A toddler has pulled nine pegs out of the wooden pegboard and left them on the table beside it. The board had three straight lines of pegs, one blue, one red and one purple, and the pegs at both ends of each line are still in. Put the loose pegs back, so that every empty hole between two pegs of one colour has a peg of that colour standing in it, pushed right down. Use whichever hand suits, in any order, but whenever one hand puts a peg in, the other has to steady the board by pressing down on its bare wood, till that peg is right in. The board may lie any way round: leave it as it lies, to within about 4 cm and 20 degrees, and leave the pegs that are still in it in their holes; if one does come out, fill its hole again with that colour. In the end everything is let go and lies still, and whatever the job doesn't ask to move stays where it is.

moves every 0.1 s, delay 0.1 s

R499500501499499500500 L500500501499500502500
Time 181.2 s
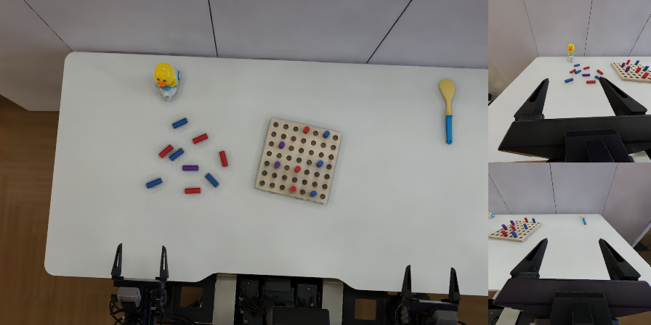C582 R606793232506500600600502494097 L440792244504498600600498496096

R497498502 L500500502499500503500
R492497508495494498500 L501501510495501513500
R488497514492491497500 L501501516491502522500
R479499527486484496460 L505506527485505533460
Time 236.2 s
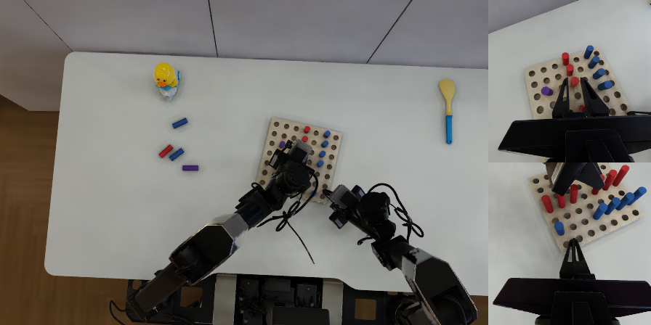C582 R550819278440562551564499577000 L536815305542559568586498448023

R502508497 L501493500
R501508497 L500488500501500498500
R501508497 L500484500502500497500
R501506498 L498480501501499496500
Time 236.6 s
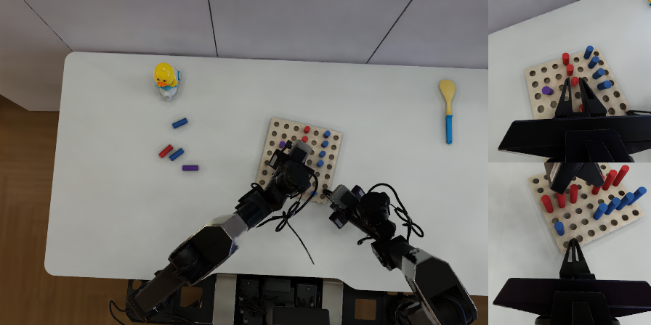C582 R550819278440562551564499577000 L536814305542559569586498448018

R501504499 L496480502500498496500
R500502499 L486481506493493493500
R500500500 L476483510487488490500
L459487517480480485514
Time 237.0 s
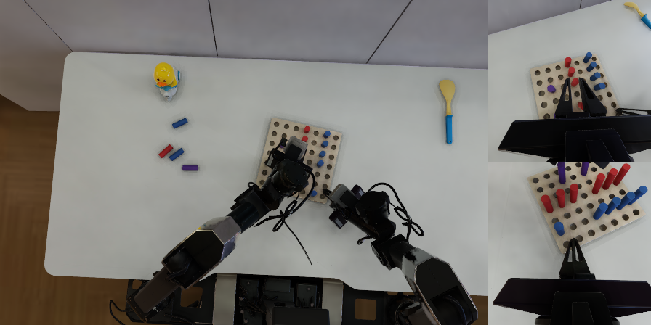C582 R550819278441563550564499577000 L533808305542561567588489454018

L449491520475475481514
L440494522472470480508
L437494521471466479500
L437494519471465478500
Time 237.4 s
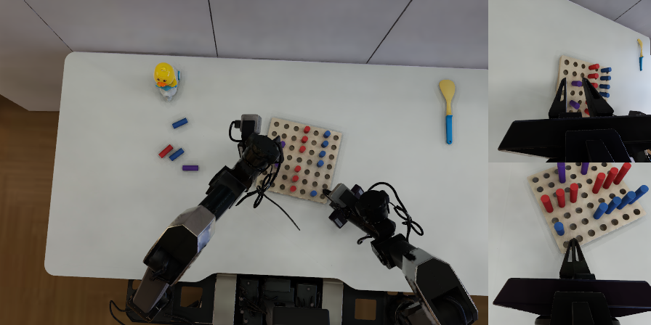C582 R550819278441564550564500577000 L513807311537574557589455500031

L438495517472465478500
L439496516473464478500
L440497514473463479500
L442498513474463479500
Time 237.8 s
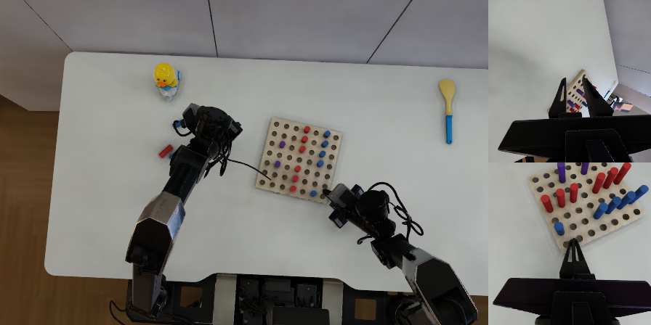C582 R550819278441564550564500577000 L490805316538582543555443560031

L444501512474463479500
L447506511475465480500
L450511510477467481500
L457518507480471484500
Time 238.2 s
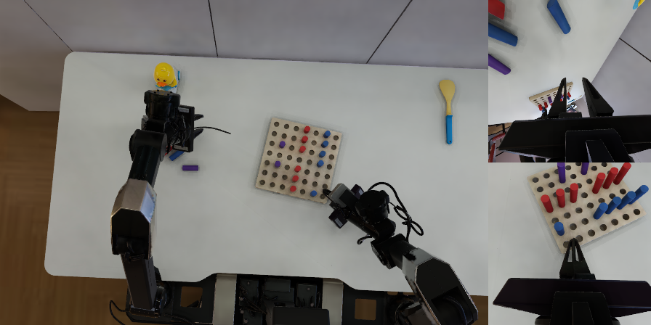C582 R550819278441564550564500577000 L470805319544583534500462593031

L463522505482475486500
L473522504486481489500
L478522503489485491500
L485518501492489494500
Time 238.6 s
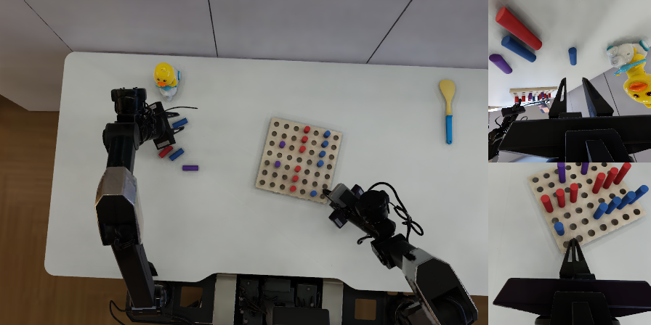C582 R550819278441564550564500577000 L457812321549582531465486592031

L488514501495492496500
L495507501498496498500
L497503501
hold
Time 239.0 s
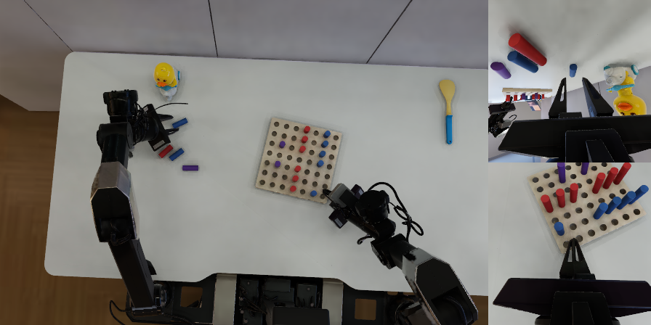C582 R550819278441564550564500577000 L454817321550581530456494590031

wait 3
L500502501499500499500
L500503501
L499508500497500500500
L499510499495500500500
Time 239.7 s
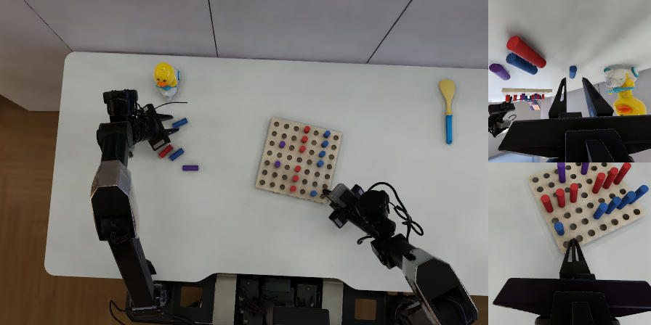C582 R550819278441564550564500577000 L454818322550581529456495590031

L499513499496500500500
L499515500497500500500
L500510499
L500507499
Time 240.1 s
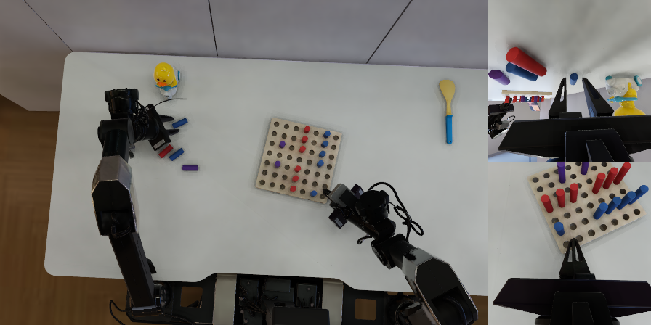C582 R550819278441564550564500577000 L454822321551582526456499590031

L500503500500500500469
L500501500500500500469
L500500500500500500483
L500500500500500500489
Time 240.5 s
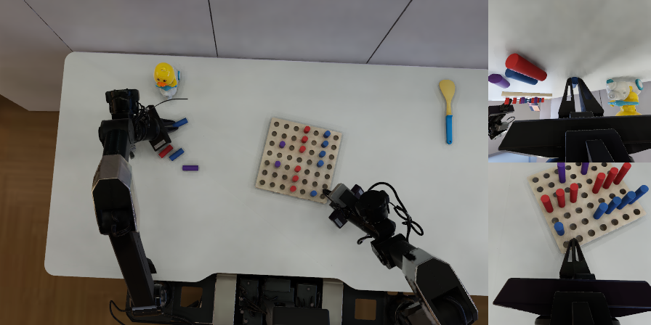C582 R550819278441564550564500577000 L454823321551582525456500590012

L499500500500500500489
L500500500500500500489
L502497500501502500490
L504494499502504501490
L514481497507513503490
L522469495512521504490
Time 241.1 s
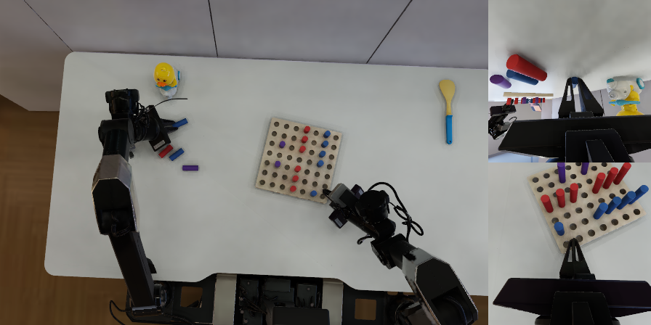C582 R550819278441564550564500577000 L454822321551582525460498592012

L538456492520532506490
L547449489525539507490
L554452486528544507490
L555458485529546507490
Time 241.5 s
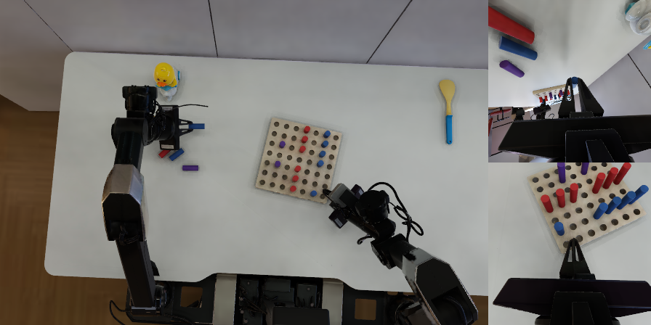C582 R550819278441564550564500577000 L468808317554581522508469595012

L555473483529546507490
L556485483530545506490
L556493481530545505490
L555497479530545504490
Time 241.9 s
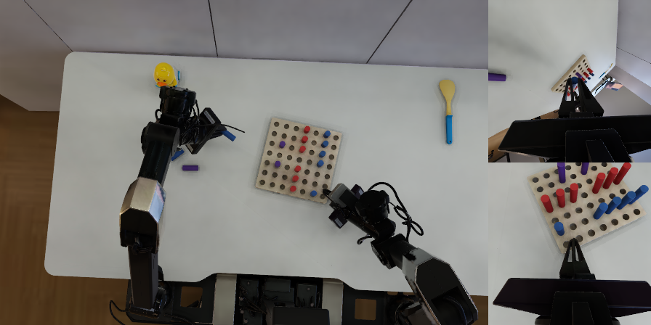C582 R550819278441564550564500577000 L486799313558579519558443558012

L555497478530545504490
L555498478531545503490
L555498477532544502490
L555499476531544501490
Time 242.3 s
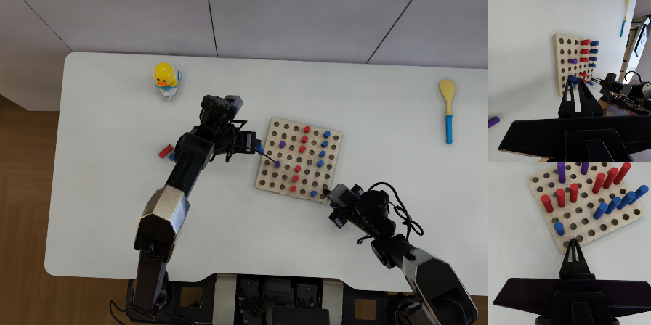C582 R550819278441564550564500577000 L507798305563576513577439483012

L554501475531542500490
L553501476531541499490
L547501477528537498490
L544504478525534498490
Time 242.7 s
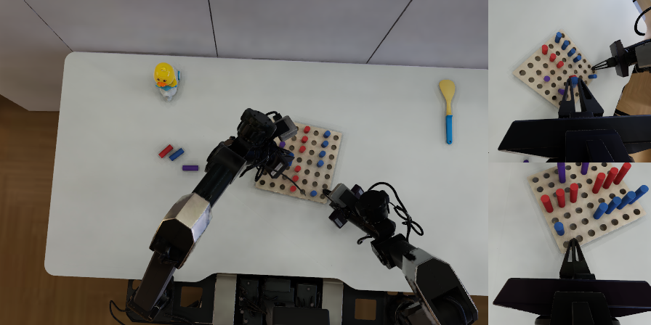C582 R550819278441564550564500577000 L529798296569572506541468414012

L536511482521527498490
L530517485517522498490
L520521488512515499490
L514524491507510499490
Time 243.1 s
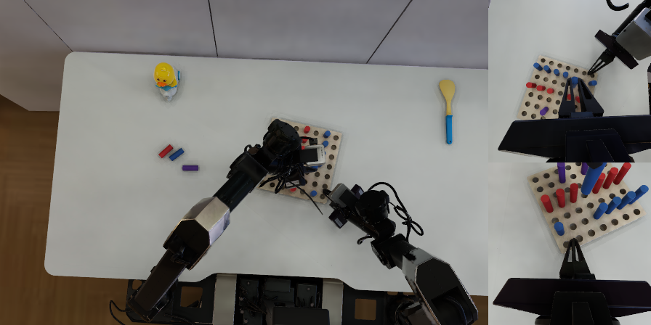C582 R550819278441564550564500577000 L542802291572569501506496400012

L508521494504507500490
L505516496502504500490
L503508497
L502503497
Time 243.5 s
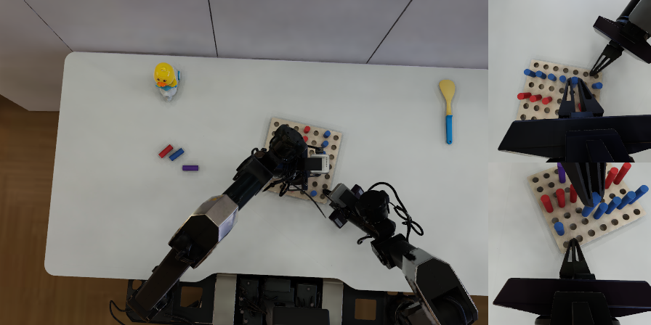C582 R550819278441564550564500577000 L545809289573569500498502400012

L501500498
L501499498
L501499498
L501499498
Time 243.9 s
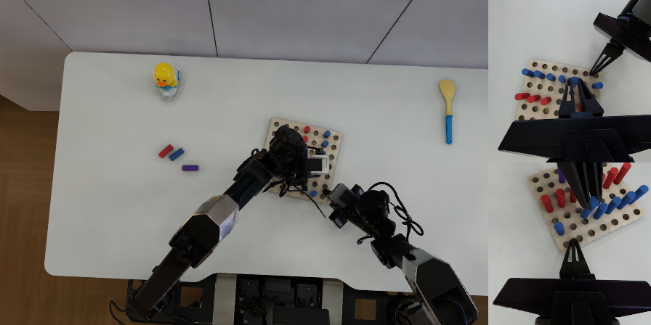C582 R550819278441564550564500577000 L545810289572569499498501400012

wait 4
R500502499 L501501500
R501504498
R501506498 L501503500499501500490
R502508497 L502504500
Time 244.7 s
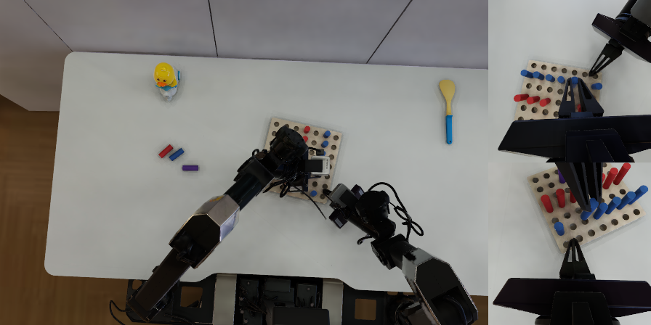C582 R550819278441563550564499577000 L546810289573569499497502400012

R502508497 L501506500
R501508497 L501506501499500500490
R501508497 L501506500498500500490
R502508497 L501508500
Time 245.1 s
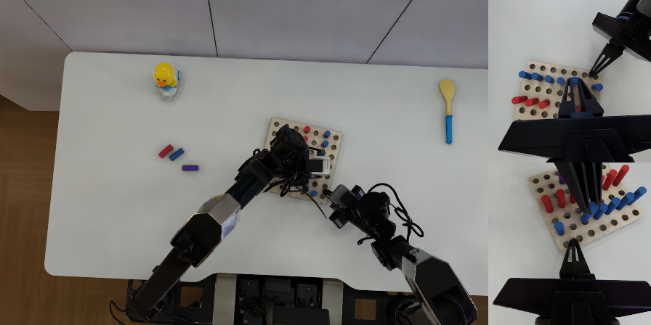C582 R550819278440562551564499577000 L546811288573568497496501400012

R502508497 L501508501
R501508497 L501507501
R501508497 L500507501498500498490
R501508497 L499508500497500496490
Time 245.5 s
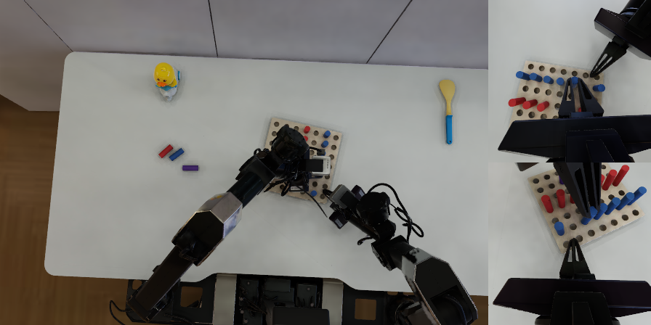C582 R550819278440562551564499577000 L547813289574567497495500400012

R502508497 L497508502498499494490
R501508497 L496506502499499492490
R501508497 L496502502500499495490
R501508497 L497501502
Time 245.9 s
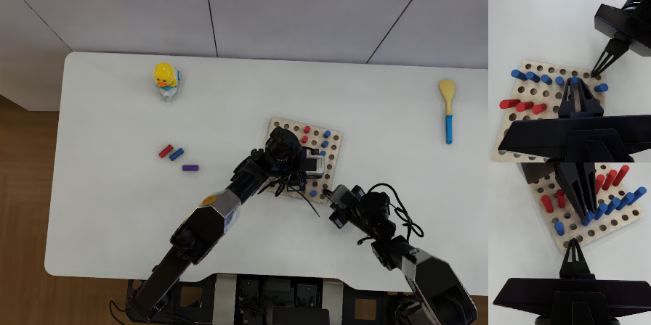C582 R550819278440562551564499577000 L547815289579561495495499400012

R501508497 L498501501
R501508497
R502508497
R501508497
R501508497
R501508497
R501508497
R501508497
R501508497
R501508497
R501508497
R501508497
R501508497 L500500499
R501508497 L500500499500500499514
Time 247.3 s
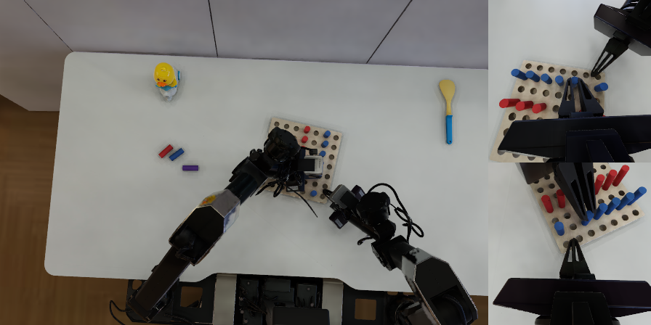C582 R550819278440562551564499577000 L546815289580560495495499400012

R501508497 L500499500
R501508497
R501508497 L501498500500500500494
R501508497 L501496500501500499493
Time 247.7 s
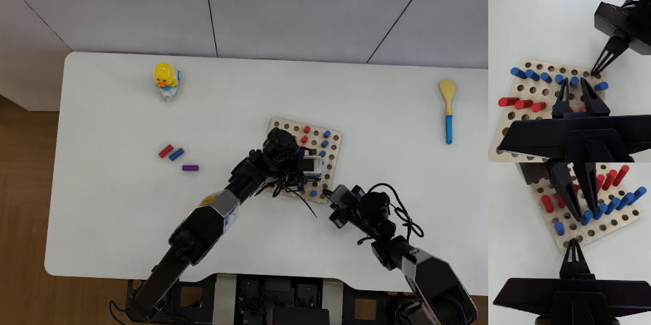C582 R550819278440562551564499577000 L546815289580560495495498400023

R501508497 L501493499501501499495
R501508497 L501488499502501498500
R501508497 L501484500502500497500
R501506498 L499483500503500498500
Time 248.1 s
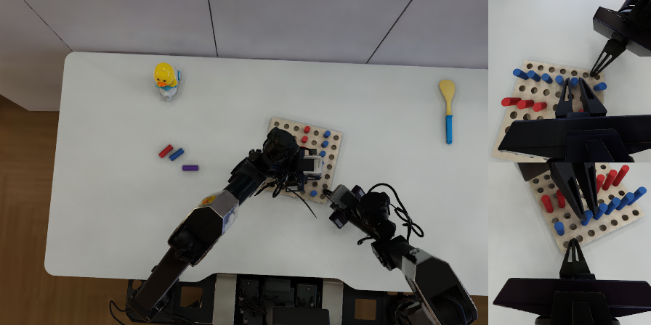C582 R550819278440562551564499577000 L546813289580559496495499400018

R501504499 L496484500503499500500
R500502500 L486487502503496506500
R500500500 L477489505503494511500
L463488507503492519521
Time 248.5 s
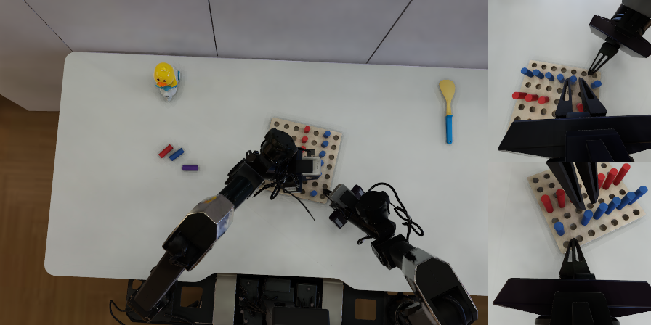C582 R550819278441563550564499577000 L543810289577563500498502400018

L453487509504490525521
L446487508504491528512
L444489506504493529500
L441493505503495531500
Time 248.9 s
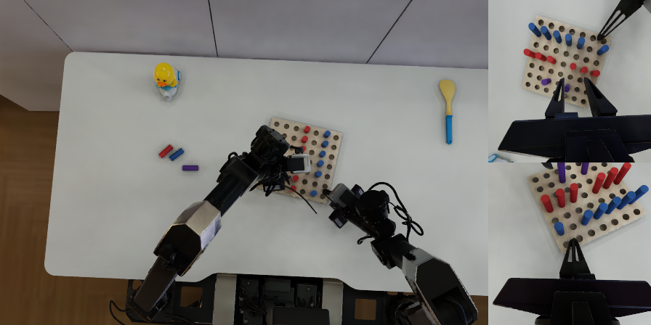C582 R550819278441564550564500577000 L523807291548587511509508401038

L441496504502497532500
L441501503500499533500
L441505502499500533500
L444511502498502532500
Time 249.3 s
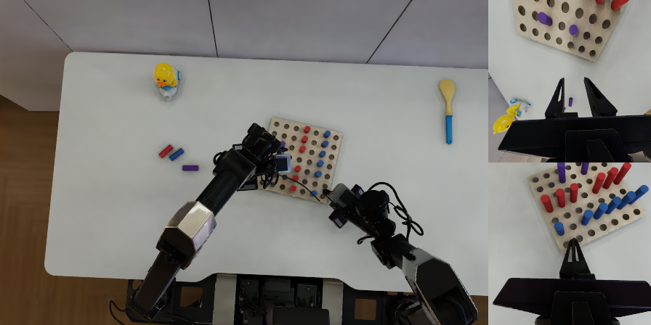C582 R550819278441564550564500577000 L498805292503599515507515401038

L446515501496504531500
L452520500495504527500
L457522499495504524500
L466521498495504519500
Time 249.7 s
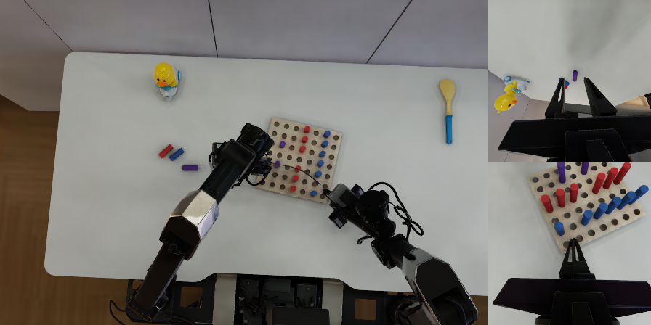C582 R550819278441564550564500577000 L477809293465593513496513401038

L474519499496504515500
L482514499497503511500
L487511499498502507500
L494506500499501503500
